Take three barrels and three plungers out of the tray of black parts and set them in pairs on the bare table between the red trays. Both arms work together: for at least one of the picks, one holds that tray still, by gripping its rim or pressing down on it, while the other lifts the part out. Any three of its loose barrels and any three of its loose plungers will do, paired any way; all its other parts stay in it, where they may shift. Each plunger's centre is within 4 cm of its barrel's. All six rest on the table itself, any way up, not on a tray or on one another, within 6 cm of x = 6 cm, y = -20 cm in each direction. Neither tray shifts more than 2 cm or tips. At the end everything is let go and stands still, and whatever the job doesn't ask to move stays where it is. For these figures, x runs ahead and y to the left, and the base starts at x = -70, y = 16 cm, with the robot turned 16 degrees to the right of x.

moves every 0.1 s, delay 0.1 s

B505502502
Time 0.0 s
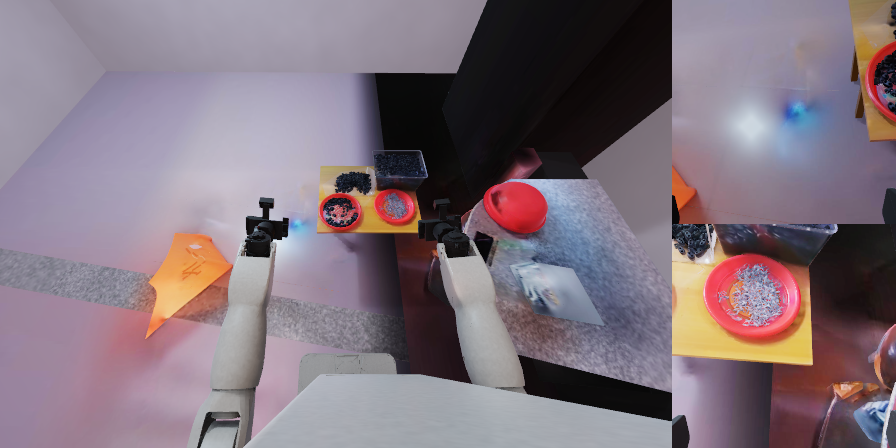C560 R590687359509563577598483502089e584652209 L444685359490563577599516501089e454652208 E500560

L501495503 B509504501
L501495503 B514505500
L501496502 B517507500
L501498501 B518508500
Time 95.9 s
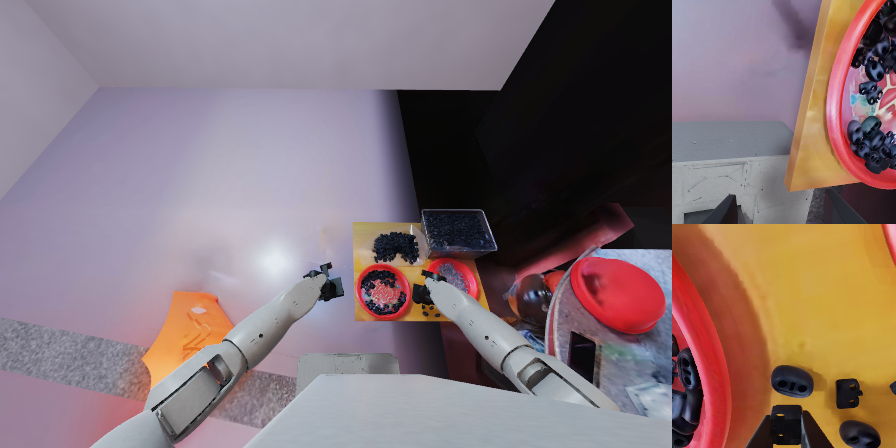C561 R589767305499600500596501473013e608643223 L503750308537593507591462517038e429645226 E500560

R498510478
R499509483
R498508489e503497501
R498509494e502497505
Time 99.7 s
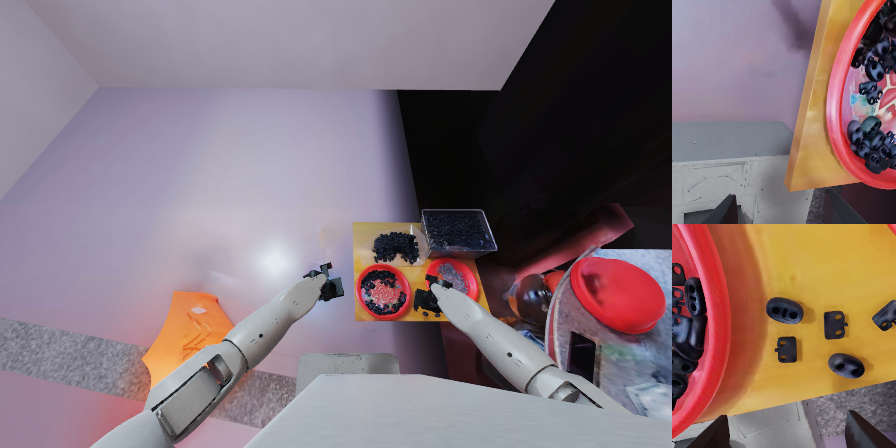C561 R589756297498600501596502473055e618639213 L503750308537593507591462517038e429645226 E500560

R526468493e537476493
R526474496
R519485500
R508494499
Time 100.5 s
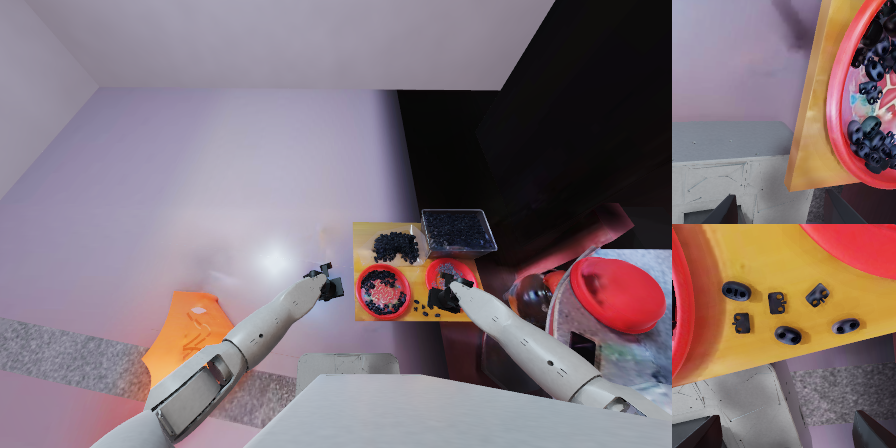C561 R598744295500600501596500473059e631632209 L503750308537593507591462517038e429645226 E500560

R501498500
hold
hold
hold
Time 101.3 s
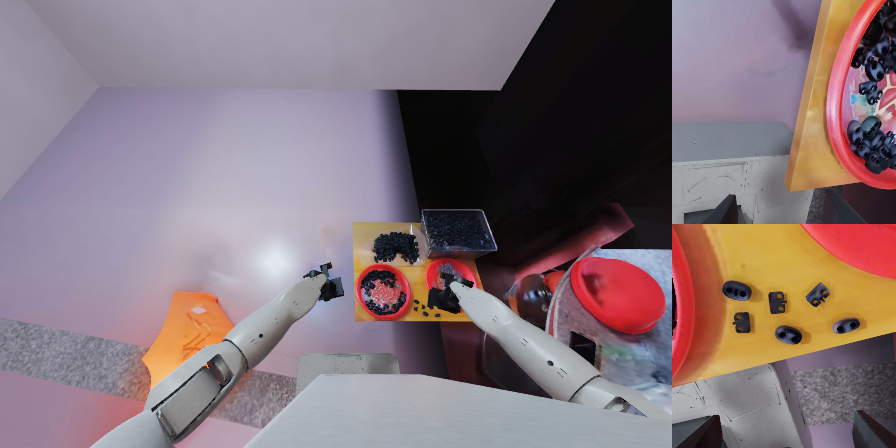C561 R598744295500600501596501473059e631632209 L503750308537593507591462517038e429645226 E500560

hold
hold
hold
hold
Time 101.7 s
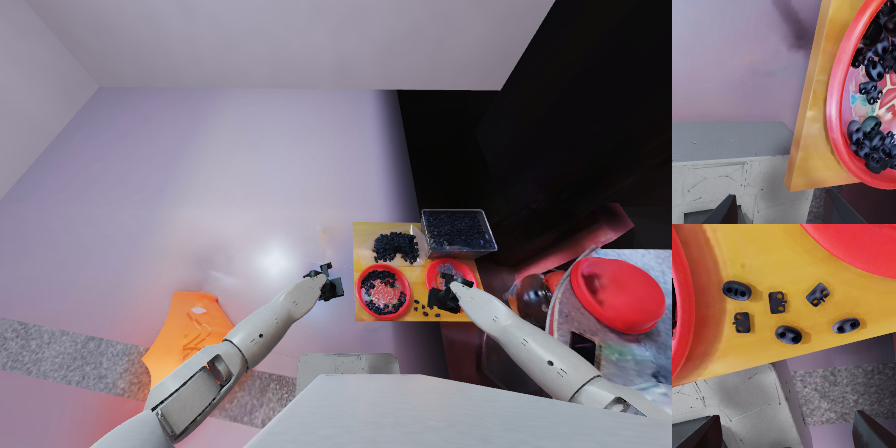C561 R598744295500600501596501473059e631632209 L503750308537593507591462517038e429645226 E500560

done
